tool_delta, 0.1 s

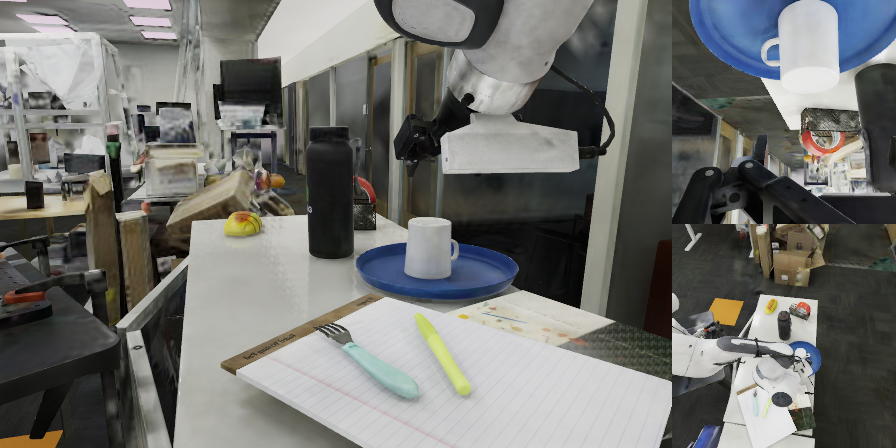R 146 70 643, -8 63 77, -100 -1 -10, 88. Camera 238, 0 22 98, 100 0 0

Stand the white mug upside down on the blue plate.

R501498501500500500500
